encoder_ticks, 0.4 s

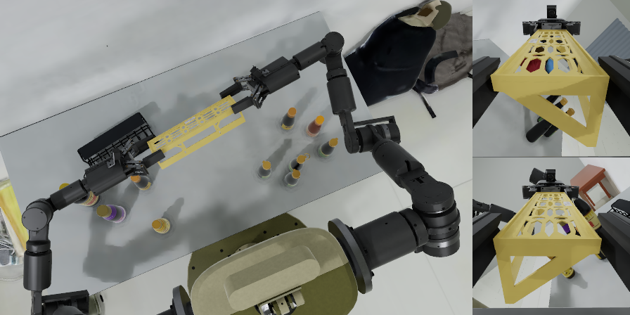R joints -54 84 101 -56 88 110 -46, 467 -92 311, -14 99 0, 74 10 -67, 69. L joints -105 -64 112 -106 -108 57 25, 432 124 304, 13 -99 -2, -73 -10 67, 70. Camera 121 34 1503, 17 -7 -98, -39 -92 0
1433,3009,3201,1416,3050,3305,1519,69,855,1325,3322,842,820,2698,2334,70

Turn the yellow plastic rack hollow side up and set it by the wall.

1433,3021,3223,1419,3026,3319,2024,52,836,1394,3398,851,722,2624,1896,51
